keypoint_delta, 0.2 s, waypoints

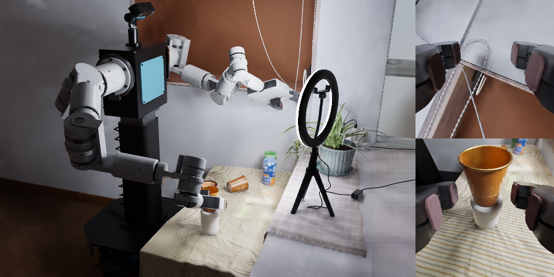R 1 810 1487, 14 51 85, 98 4 -19, 101. L 404 571 2058, 62 44 65, -79 36 50, 102. Camera 943, 0 34 94, 100 0 0

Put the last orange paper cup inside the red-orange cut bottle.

R498497491501500500501499499 L500500500504498498497502502
